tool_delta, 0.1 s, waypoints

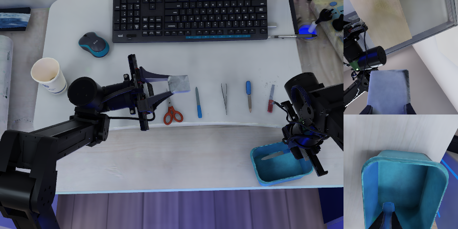R 215 822 272, -4 100 2, 30 3 -95, 7. L -54 705 385, 99 -10 13, -16 -31 94, 29. Camera 864, -7 91 41, 100 8 0

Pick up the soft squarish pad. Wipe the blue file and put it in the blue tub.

R507508541495510497493 L500500500499500500471
